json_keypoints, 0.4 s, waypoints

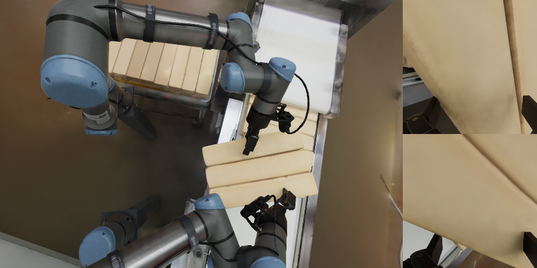R 634 -193 282, 48 41 -78, 58 52 63, 88. L 559 -3 268, -16 -58 -79, -37 -71 60, 88. Camera 343 -76 969, 7 19 -98, 99 -9 6
{"right": {"points": [577.0, -242.5, 374.6, 603.4, -220.8, 247.6, 665.5, -165.2, 315.5]}, "left": {"points": [579.1, 66.9, 363.8, 539.6, -41.5, 300.8, 579.1, 35.0, 236.2]}}

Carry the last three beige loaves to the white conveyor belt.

{"right": {"points": [580.5, -264.9, 366.8, 607.6, -242.5, 240.2, 671.1, -189.6, 308.4]}, "left": {"points": [593.7, 40.9, 356.2, 550.4, -66.7, 294.1, 592.2, 8.0, 228.8]}}
